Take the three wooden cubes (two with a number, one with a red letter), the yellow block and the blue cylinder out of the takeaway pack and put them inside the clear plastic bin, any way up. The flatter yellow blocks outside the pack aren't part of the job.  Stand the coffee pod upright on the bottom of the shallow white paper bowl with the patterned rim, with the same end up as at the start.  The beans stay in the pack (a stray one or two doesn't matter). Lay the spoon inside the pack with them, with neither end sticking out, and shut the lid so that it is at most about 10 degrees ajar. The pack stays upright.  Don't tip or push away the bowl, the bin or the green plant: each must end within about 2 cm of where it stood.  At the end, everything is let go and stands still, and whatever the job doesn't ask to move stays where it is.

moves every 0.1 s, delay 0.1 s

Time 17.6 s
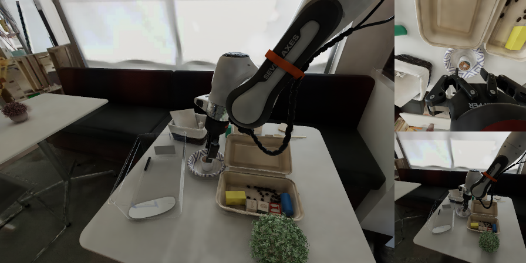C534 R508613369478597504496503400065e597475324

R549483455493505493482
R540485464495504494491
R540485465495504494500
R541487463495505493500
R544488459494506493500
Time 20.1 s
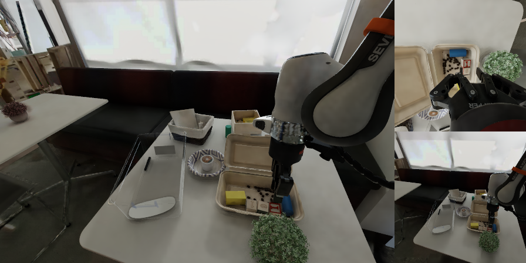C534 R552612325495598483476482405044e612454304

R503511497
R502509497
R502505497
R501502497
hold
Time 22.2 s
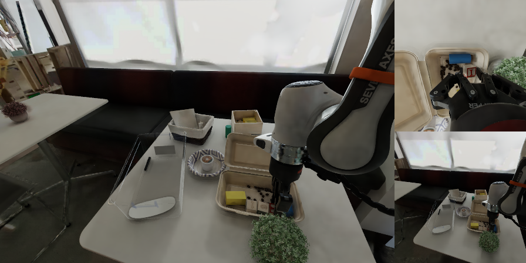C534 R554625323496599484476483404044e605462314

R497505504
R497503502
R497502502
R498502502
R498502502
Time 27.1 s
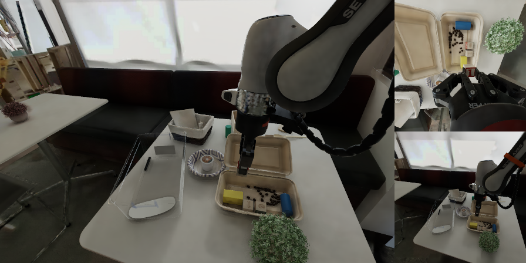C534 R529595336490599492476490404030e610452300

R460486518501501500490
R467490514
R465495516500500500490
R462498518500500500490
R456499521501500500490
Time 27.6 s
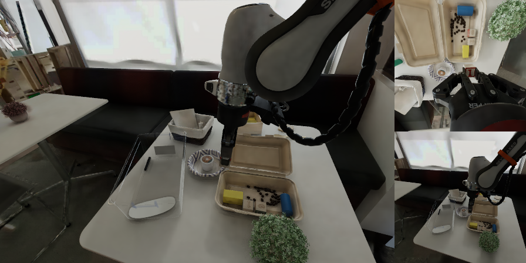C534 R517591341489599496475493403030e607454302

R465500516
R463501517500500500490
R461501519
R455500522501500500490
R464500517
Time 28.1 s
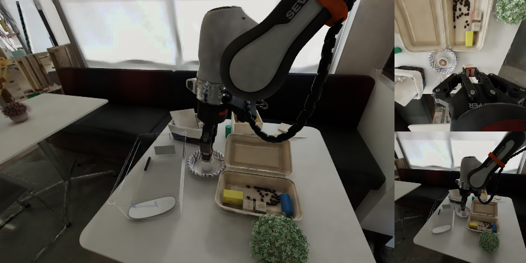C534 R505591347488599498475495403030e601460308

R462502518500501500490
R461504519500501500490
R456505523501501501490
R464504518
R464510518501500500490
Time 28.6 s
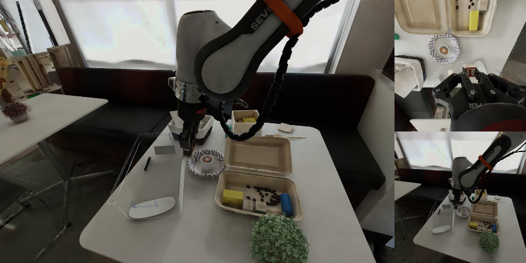C534 R491591353485599501474497403030e594467312

R462514519501500500490
R457516521502500500490
R466514517
R466518517501501500490
R466523519
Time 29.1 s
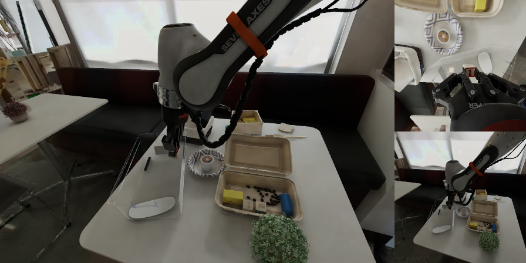C534 R479596358484599504474500403030e586476316

R463526521502501500490
R470521517
R469525517501501500490
R468527518501501500490
R465530521502501501490
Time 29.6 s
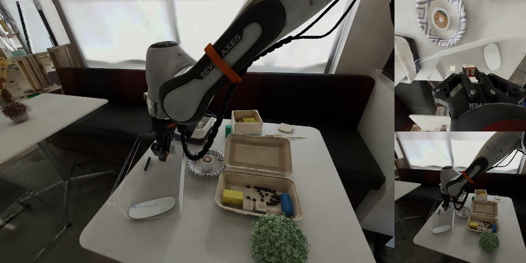C534 R469605362483598506474502404030e578488318

R471524517
R473526516
R476525515501501500490
R478524515
R483518513
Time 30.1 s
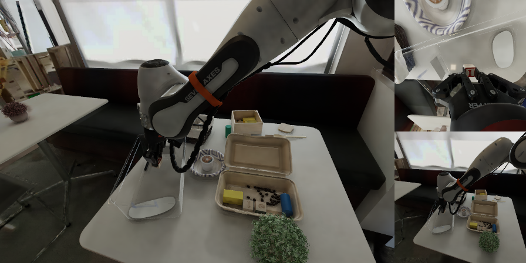C534 R460614366481598509473503404029e572501319

R488517510
R493515508
R496514507
R497513507
R498511506
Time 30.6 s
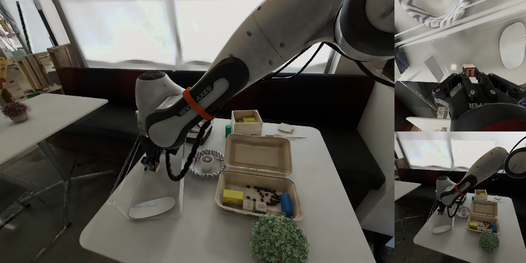C534 R457621368481598509473504404029e569509318

R498510506
R498509506
R498509506
R498508506
R498505505
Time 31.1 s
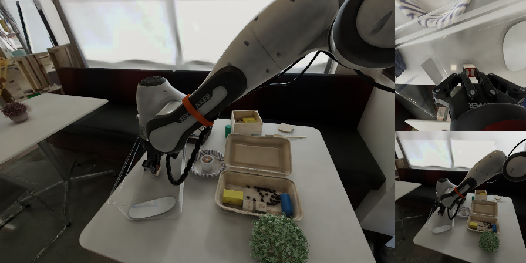C534 R457625368482598509472504404029e568512318

R497502505
R497500505
R498500505
R499500505501499500516
R499501505501499500516
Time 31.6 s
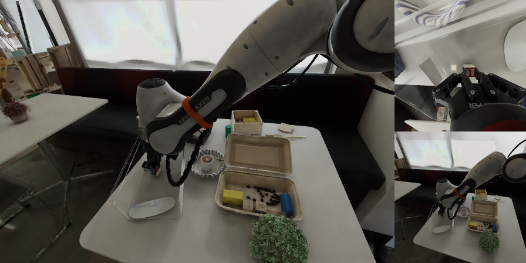C534 R457625368482598509472504404029e568513318

R499500505500499500516
R499500505500500500509
R499500505
R499500505
R498500505
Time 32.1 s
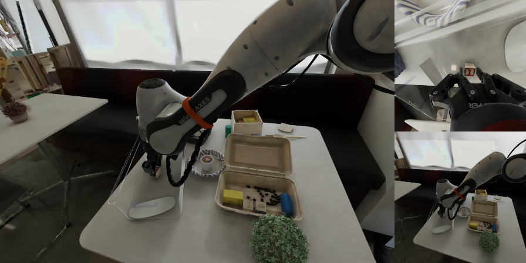C534 R457626368482598510473504404045e568513318

R498500504
R499500504
R499501503
R499501502
R499501502
R499501502
R499501502
R499501503
R499501502
hold
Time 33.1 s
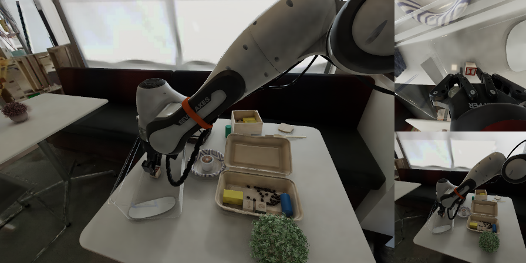C534 R457625369482598510472505404045e568513318

hold
hold
hold
hold
hold
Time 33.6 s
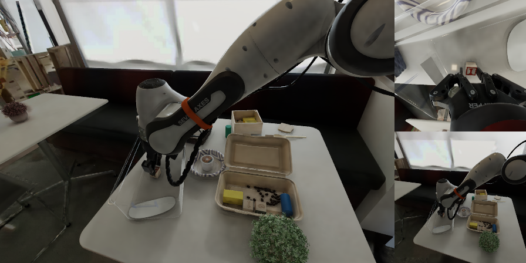C534 R457626369482598510472505404045e567514318

hold
hold
hold
R500488500
R500477500
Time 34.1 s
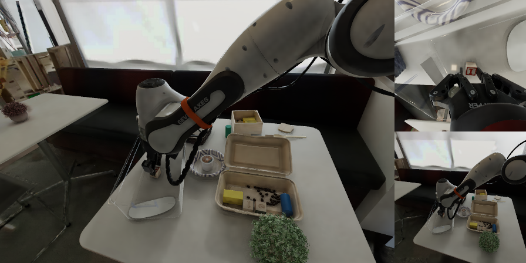C534 R457626369482598510473504404045e567514318

R502466499
R506457497
R520452488498499498500
R536451479496499497500
R553452471494499496500
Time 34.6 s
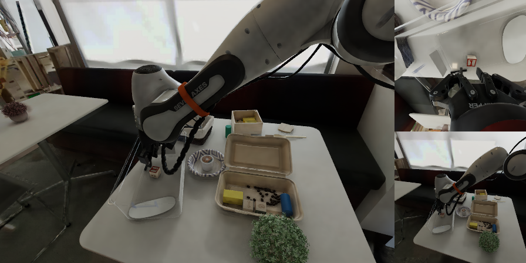C534 R455615370481598510472505404045e569508318

R566452467494499496500
R558464471495499496500
R558471470496499496500
R556476469496499497500
R556479467496499498500
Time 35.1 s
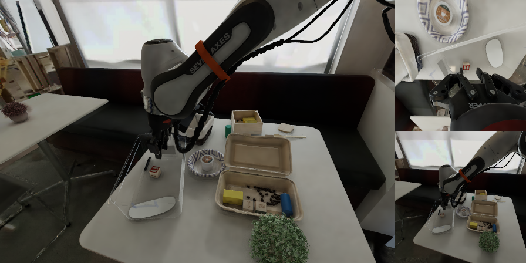C534 R469602365484599504472500404045e578488318

R558480467496499498500
R559481468497499499500
R559483469497499499500
R560486468
R560489468498499499500
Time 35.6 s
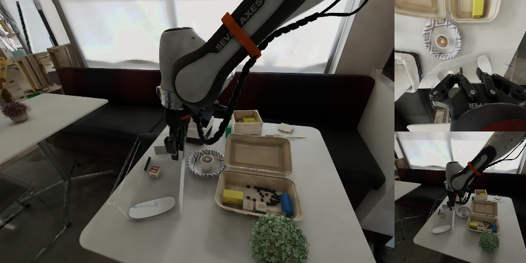C534 R484598356488599498472495404045e587475316

R559491468498499499500
R559492468498499499500
R559493469499499499500
R559493470499499499500
R559495470499500499500
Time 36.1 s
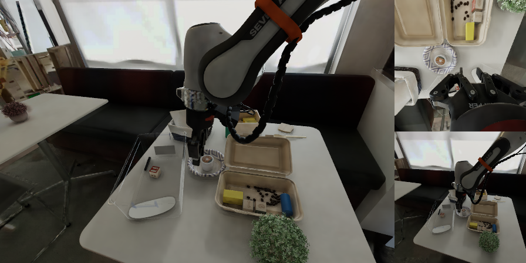C534 R501597348491599492473490404045e596466312

R559497470
R558498471500500500500
R558502471500499499500
R558504472500499499500
R557506474500499499500
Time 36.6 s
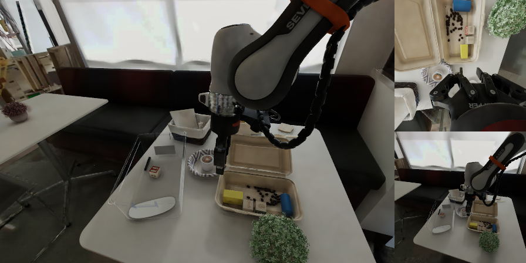C534 R517599339493599487473486405045e603459308

R556509475500500499500
R555511475500500499500
R553512476501500499500
R541507482
R536508485502499499500
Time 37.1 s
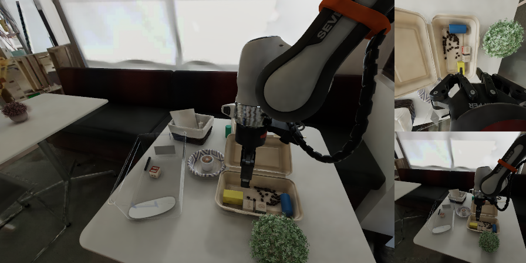C534 R533605331495598482472481406045e607456305

R532509487
R529510488
R527509489502500500500
R521510492
R516510495
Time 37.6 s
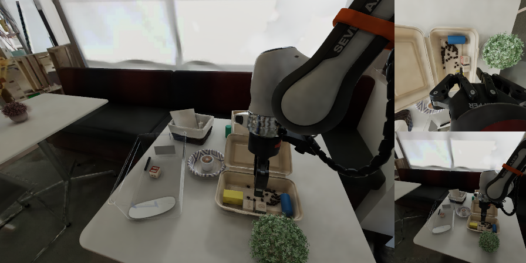C534 R540609327496598481472481406045e608456305

R512510497
R510511497
R509512497503499501500
R509513496503498501500
R508512496503498500500
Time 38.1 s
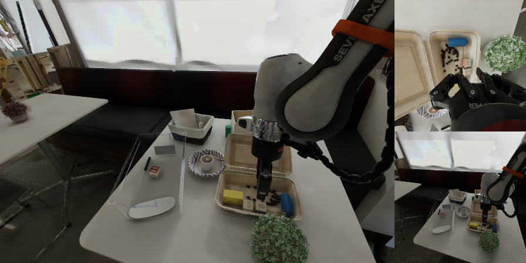C534 R542612327496598481471480406045e607457307

R508508496503499500500
R507505496503499500500
R506502497503499500500
R505500497503499500500
R505500498503500501500
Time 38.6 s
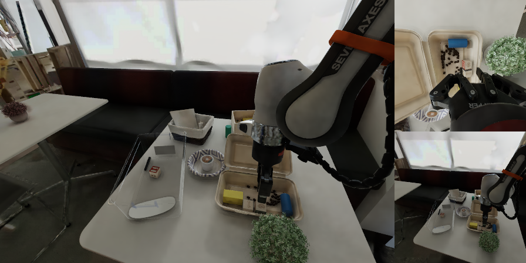C534 R543615327496598481472480406045e606458309

R505500498503500501500
R505500498503500501500
R506500497
R506500497
R507500496
R507500497
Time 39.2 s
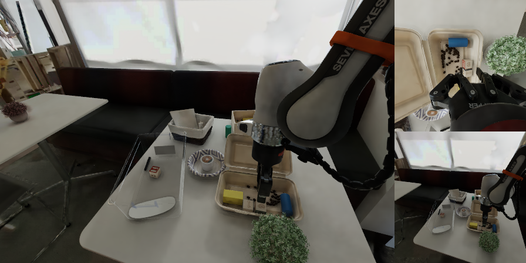C534 R542615327495598481473481406045e606458309

R506500497
R506500497
R506500497
R506500497
R506500497
R506499497
R505498498
R504497500
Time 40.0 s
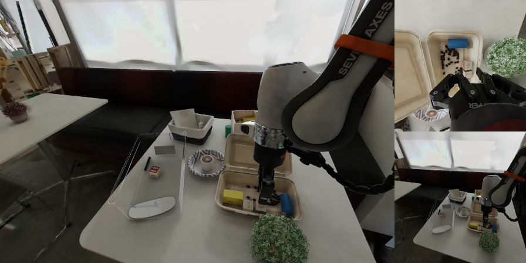C534 R543616326495598482473482405045e606458309

R502496501
R502496501
R502496501
R502496501
R502496501
R502496501
R501505501501498500500
R500514501501497500500
R500520500
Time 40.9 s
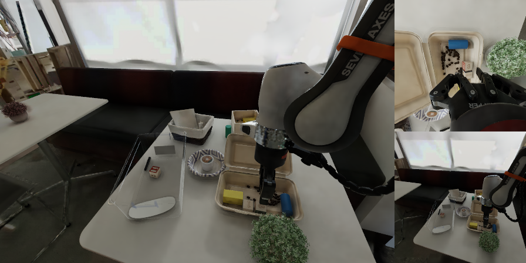C534 R544616326495598483474483405045e606458309

R499525499
R496524496
R495521494
R493518494
R493516496
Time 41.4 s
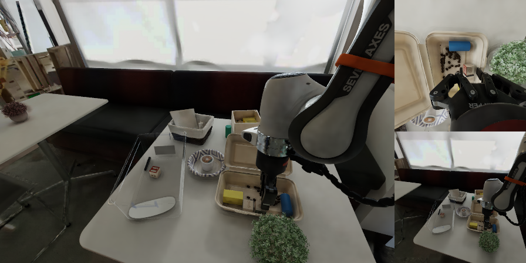C534 R545621325495599484475483405045e604461312

R493513498
R494512502
R495513505
R496514507
R496515508
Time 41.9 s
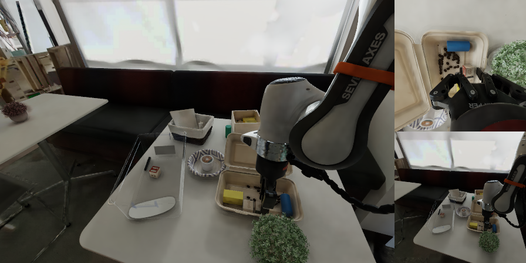C534 R545623325495599484475483405045e602462313

R495514506
R494512504
R493510503
R494509503
R494509503
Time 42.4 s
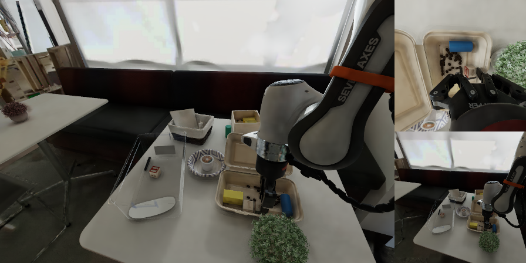C534 R545625326495599484475483405045e602463314

R494509502
R494509502
R494509502
R495509502
R495509502
R495508502
R495508502
R495508502
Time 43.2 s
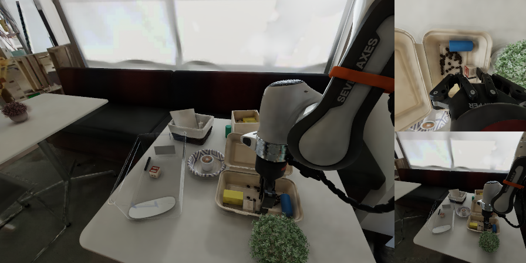C534 R545625326495599484475484405045e602463314

R495508502499499500460
R495508502499499500460
R496508503499500500460e495507506
R498510505499500500467
R500511505499501500475
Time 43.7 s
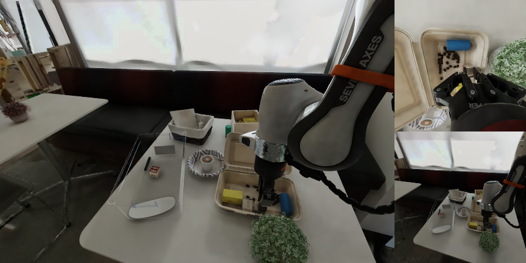C534 R544623325495599485476484404020e602463313

R501513503498501499484e495511511
R500515499497500499492
R500515495497500499500
R500515495497500499500
R500515495497500499500
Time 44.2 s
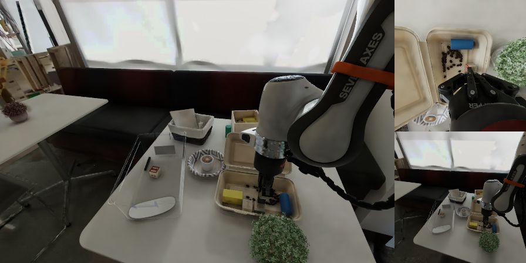C534 R544623328495599486476485404000e602462313

R500515495497500499500
R500515495497500499500
R500515495497500499500
R500515495497500499500
R500515495497500499500
R500515495497500499500
R500515495497500499500
R500515495497500499500
R500515495497500499500
R500515495497500499500
R500515495497500499500
R500515495497500499500
R500515495497500499540
R500515495497500499540
R500515495496500499540
R500514495497500499534
R500513495497500499525
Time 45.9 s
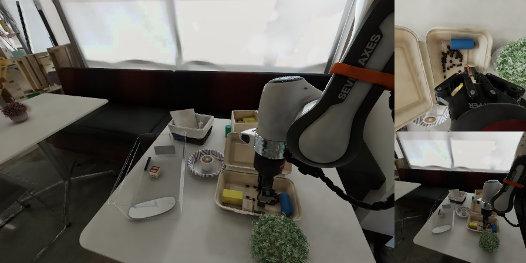C534 R544623328495599486476485404024e602463313

R501511495497500499517
R501509497498500499508
R501507498
R501507498
R501507498
R501507498
R501507498
R501507498
R501507498
R501507498
R501507498
R501507498
R501507498
R501507498
R501507498
R501507498
R501507498
R501499498
R501491498
R501479498
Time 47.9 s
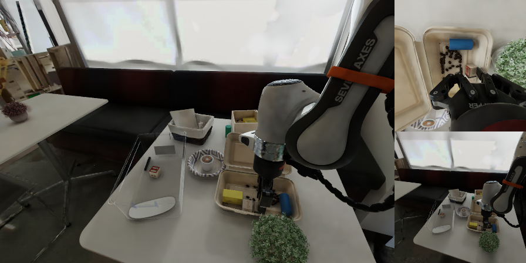C534 R544625327495599485475484404045e602463314

R501467499
R503454500
R506445501
R509459501
R512475499
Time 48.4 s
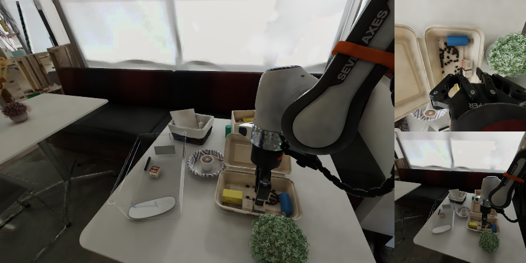C534 R541616327493598483474482405045e606460311

R512491497
R511500495
R508504496
R506505498
R504506500
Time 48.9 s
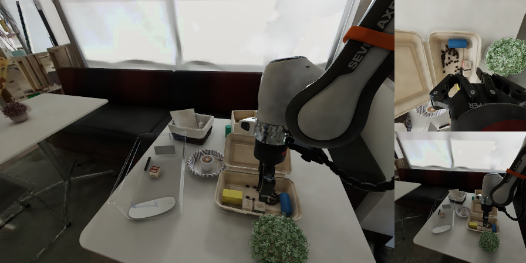C534 R543613327495599484474483405045e608457308

R502504500
hold
hold
R499498502
R499498502
